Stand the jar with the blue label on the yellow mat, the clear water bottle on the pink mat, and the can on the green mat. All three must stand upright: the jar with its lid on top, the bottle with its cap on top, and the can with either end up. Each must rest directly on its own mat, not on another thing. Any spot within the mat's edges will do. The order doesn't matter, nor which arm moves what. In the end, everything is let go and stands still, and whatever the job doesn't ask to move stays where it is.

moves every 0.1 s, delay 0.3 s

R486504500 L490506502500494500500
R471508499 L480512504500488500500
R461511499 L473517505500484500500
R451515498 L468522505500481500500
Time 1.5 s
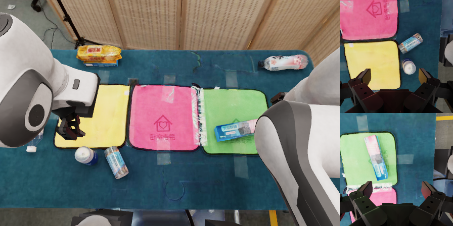C568 R562635290502600500494500400085e553551172 L440636300502600499493500400085e428551183

R449518497 L467525505499480500500
R449520497 L467527506499480501500
R463517498 L476522505499485501500
R463518498 L476522505499485501500
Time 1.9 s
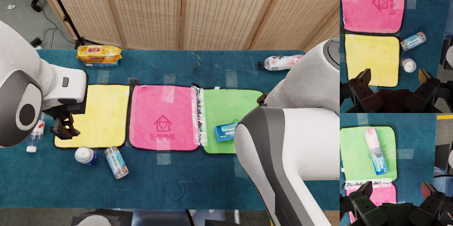C568 R552636290503600501495501400085e553551172 L433638301503600501507501400085e430551183

R460519499499502503500 L474522505499484501500
R454521499499502503500 L469523506499482502500
R463518499 L474520504498486502500
R461519499 L473521504498486502500
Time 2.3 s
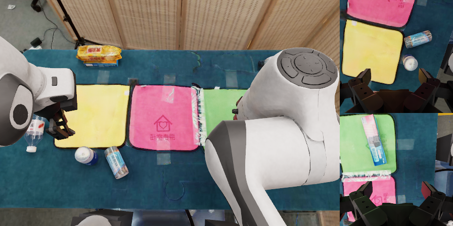C568 R541639290504600501495502400085e553551172 L426643303504600502523501403085e432550186

R459519499 L472522505498484502500
R453520499 L468524506499482502500
R462517499 L474521504498486502500
R460516500 L473522503498486502500
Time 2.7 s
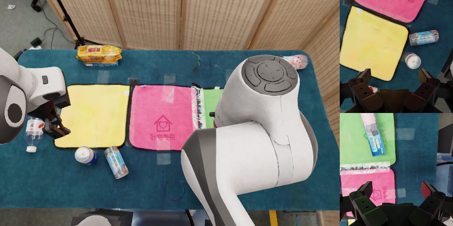C568 R530642289503600502495502400085e553550174 L419646304505600503536501407085e433548189

R457516501498501502500 L472523504498484502500
R451516501498501502500 L468524505499482502500
R459514501497501502500 L474521503498486502500
R457515501497501502500 L473522503498486502500
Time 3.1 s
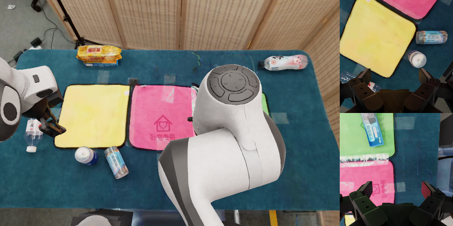C568 R519646288503600502495503400085e552548177 L412651306505600503550501413085e434547194

R455515502497501503500 L472523503498484502500
R450517502497502503500 L468524505498482502500
R459514501497502503500 L474520503498486502500
R457515500497502503500 L472521504498486502500
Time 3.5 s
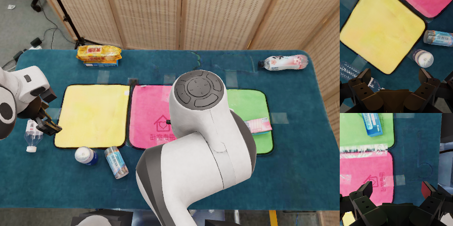C568 R509649288504600503495503400085e551547182 L406655307504600504562501421085e434545199

R454516500497501503500 L471521505498485502500
R449517500497501503500 L467522507498482501500
R458515499497501502500 L473518506498486501500
R457515499497501502500 L472519506497486501500
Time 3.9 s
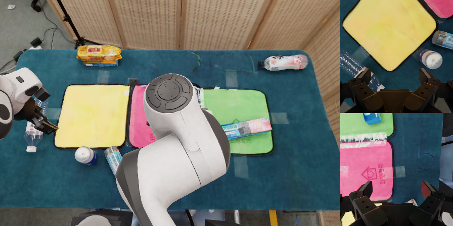C568 R498652288503600503495503400085e549545189 L399660308504600505573501431085e433544204

R456516501497501502500 L471521507497484501500
R451517501 L468522508498482501500
R461515502 L473519507498486501500
R460516502 L472521507498486501500
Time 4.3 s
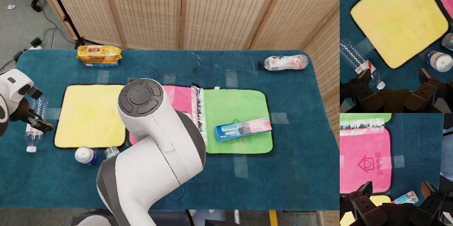C568 R486655287502600502495502400085e546544196 L392664308503600505582501442085e431543210

R459517504 L472521507498484500500
R454518504 L469523508498482500500
R462515503 L475519507498486500500
R460516502 L474521508499485500500
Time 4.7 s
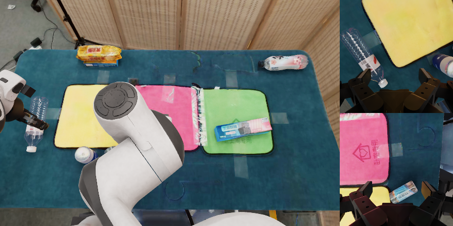C568 R475658287500600501494501400085e544544203 L385668310502600506589501455085e428543217

R458517503 L473522509499483500500
R452518503 L470523509499481499500
R460516502 L476520507499485499500
R457517501 L475521508499485499500
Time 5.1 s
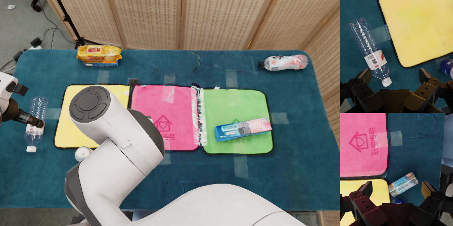C568 R464661287501600501494501400085e541544213 L377672311501600505595501468085e425543223

R456518502 L474522509500483499500
R451518503 L471523510500481498500
R460516502 L477520508500485498500
R459517501 L484516507499490499500
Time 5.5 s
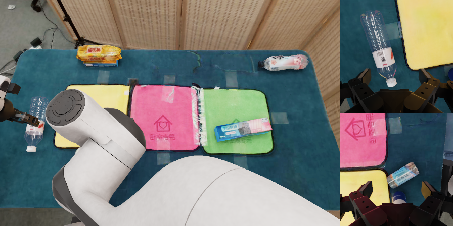C568 R453664286501600501494501400085e539547223 L370676312500600505598501481085e422544230

R458518502 L492511506499494499500
R457518503 L497508505500495499500
R464516503 L499505504500496499500
R468516503 L500505504500497499500
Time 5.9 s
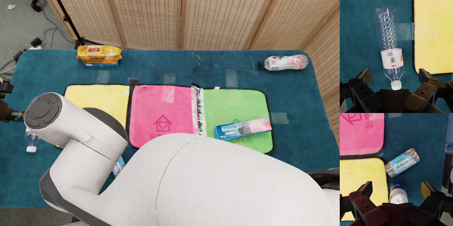C568 R441667286499600501494501400085e535550233 L364680313500600505600500493085e419546235

R473514504 L500505503500497499500
R477512505 L500505503
R479511504 L500505503
R483510504 L500505503
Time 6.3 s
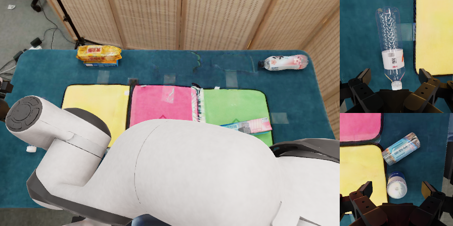C568 R431670285498600500494500400085e530555240 L364680313500600505600500494085e419546236

R486510504 L500505503
R488510504 L500505503
R489509504 L499505503
R489509503 L499504503
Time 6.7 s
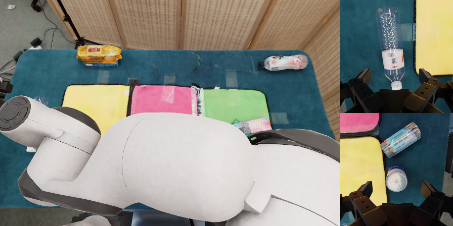C568 R425671285498600500494500400085e526558244 L364680313500600505600500495085e419546236

R490509503 L500502502
R492508503 L500501502
R495507503
R498507504
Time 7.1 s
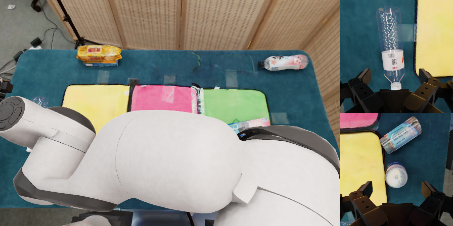C568 R422672285498600500494500400085e524560246 L364681314501600505600499496085e418546237

R500506504
R500506504
R500506503
R500506503
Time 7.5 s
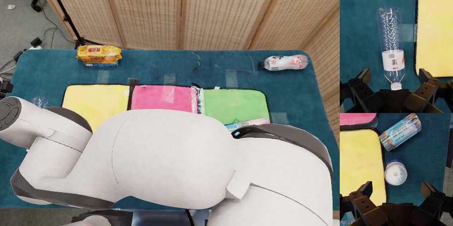C568 R420673285498600499494499400085e523561246 L363682314501600505600499497085e418546238

R500506503
R500506503
R500506503
R499505502
R499504502
R499502501
hold
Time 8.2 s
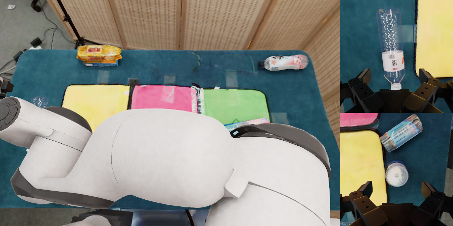C568 R420673286500600500494500400085e523562247 L364682314501600505600500496085e418546238

hold
hold
hold
hold
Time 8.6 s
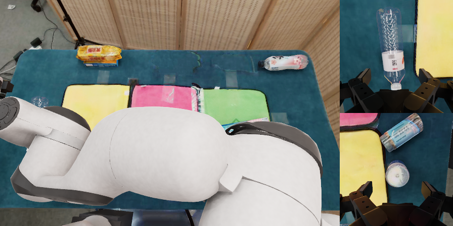C568 R420674286501600500494500400085e522563248 L364682314501600505600500496085e418546238

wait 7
R501514499
R500529499
R500530498
R498538497
R496541497
R496540499499500503500
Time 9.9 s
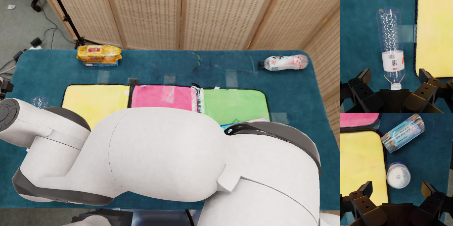C568 R421676287502600501494501400085e521563248 L364682314501600505600500496085e418546238

R496538499499500503500
R496533499499500503500
R496528499500501503500
R496523499
